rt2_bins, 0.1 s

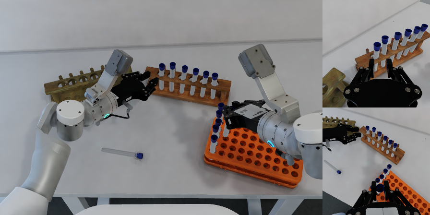R 452 -115 242, 69 33 -64, 45 -89 1, 14. L 629 61 118, 69 -66 -29, -69 -72 0, 23. Camera 24 7 878, 56 3 -83, 1 -100 -3

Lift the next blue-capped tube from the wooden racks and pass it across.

0 128 128 128 128 128 128 255 130 129 126 128 128 130 175
